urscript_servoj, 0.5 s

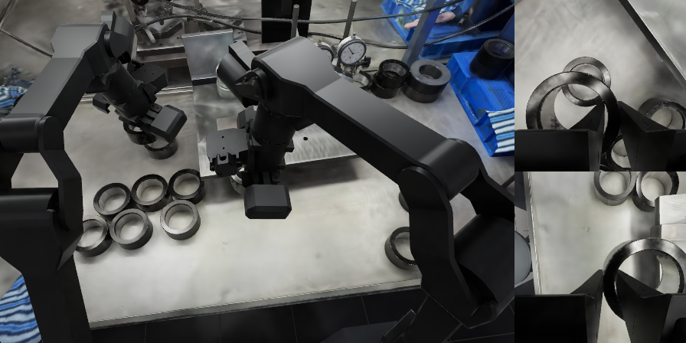R joints 30 102 93 -76 -12 -59, 285 -27 155, -3 23 -97, 100 -1 -3, 9. L joints -6 128 120 -71 8 30, 475 161 107, 17 -15 -97, -59 -81 2, 10. Camera 9 -8 632, 54 -5 -84, -11 -99 -1
servoj([0.5166, 1.7854, 1.6319, -1.3280, -0.2141, -1.0316]) # right
rq_move(227) # right
servoj([-0.1002, 2.2427, 2.0908, -1.2326, 0.1335, 0.5152]) # left
rq_move(227) # left

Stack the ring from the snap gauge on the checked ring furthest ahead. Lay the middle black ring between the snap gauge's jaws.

rq_move(255) # right
servoj([-0.1189, 2.2992, 2.0903, -1.1745, 0.1272, 0.4918]) # left
rq_move(255) # left
